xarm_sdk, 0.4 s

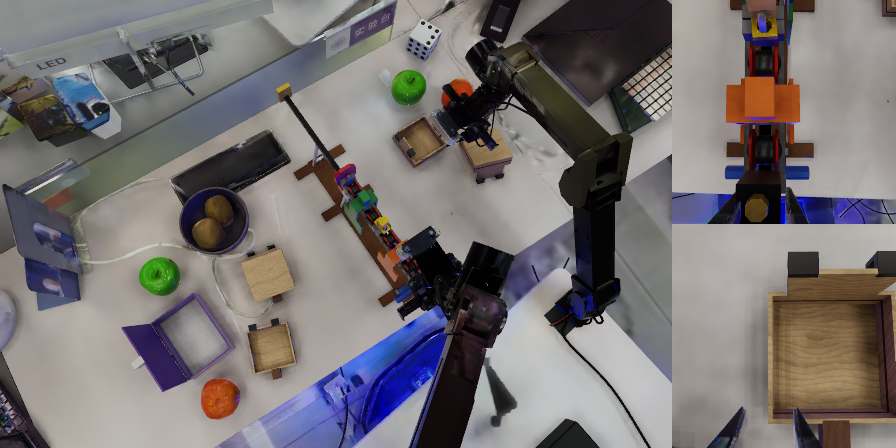R 450 -318 62, 5 49 -87, 99 -10 0, 22. L 266 -41 202, 45 -5 -89, -10 -99 1, 22. Camera 277 158 1062, 17 -16 -97, -63 -77 1
right.set_servo_cartesian([450.2, -317.7, 61.8, 179.9, -29.6, 84.0])
right.set_gripper_position(219)
left.set_servo_cartesian([265.6, -40.9, 202.5, 179.4, -26.7, -5.7])
left.set_gripper_position(221)

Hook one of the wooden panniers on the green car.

right.set_servo_cartesian([450.3, -317.6, 62.1, 179.8, -29.6, 84.0])
right.set_gripper_position(209)
left.set_servo_cartesian([266.1, -41.1, 192.8, 179.2, -26.7, -5.2])
left.set_gripper_position(0)
